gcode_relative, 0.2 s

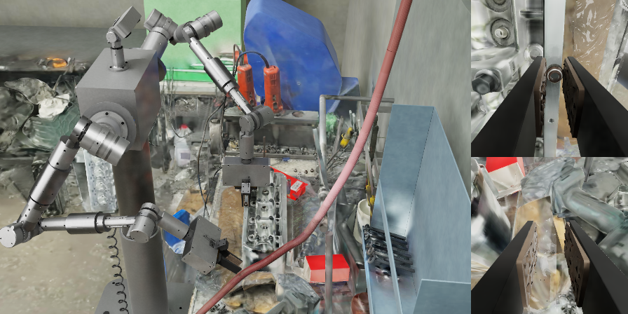R 372 -437 157, 78 2 -62, 0 -100 -2, 19. L 376 -153 160, 0 0 -100, -100 -5 0, 12. Camera 487 -1560 1301, -9 82 -56, 99 10 0

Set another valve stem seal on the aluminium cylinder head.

T1 G91 G1 X0.0 Y0.0 Z0.0 A0.0 B0.0 C0.0 S19.4
T2 G91 G1 X0.1 Y1.6 Z-3.1 A0.0 B0.0 C0.0 S5.7
